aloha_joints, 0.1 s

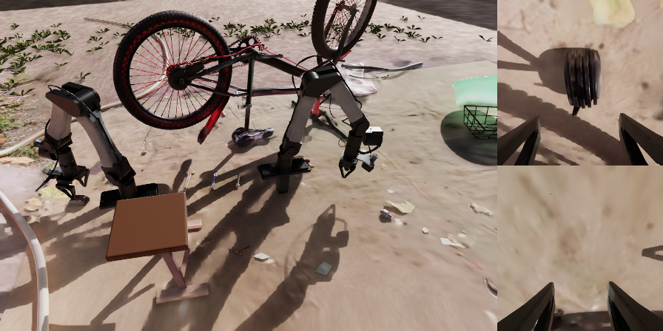R joints -104 102 50 -40 -1 26, -63 -570 100, 2 2 -100, -76 65 0, 52. L joints 54 103 45 -32 -2 -10, 145 525 79, -3 2 -100, 90 -43 -4, 78. Camera -1000 119 951, 77 -21 -60, -27 -96 0
[0.947, 1.802, 0.785, -0.558, -0.042, -0.176, 0.80, -1.814, 1.785, 0.879, -0.691, -0.017, 0.460, 0.53]

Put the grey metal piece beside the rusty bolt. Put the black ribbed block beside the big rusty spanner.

[0.957, 1.821, 0.812, -0.571, -0.002, -0.167, 0.80, -1.901, 1.864, 0.967, -0.699, -0.008, 0.459, 0.54]
